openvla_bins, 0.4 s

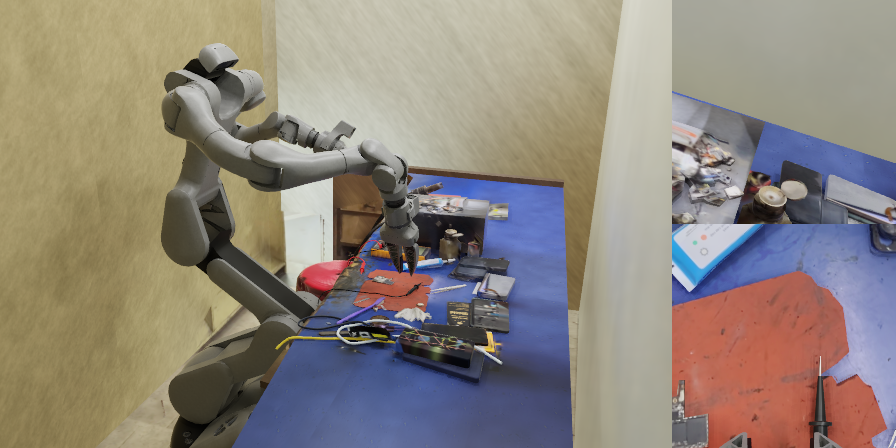R 199 128 1861, 18 78 60, 85 18 -49, 27. L 153 -159 2068, 88 44 -15, -19 4 -98, 119. Camera 825, 0 -94 -34

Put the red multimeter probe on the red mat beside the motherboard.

128 128 128 128 128 128 59 128 128 128 128 128 128 253
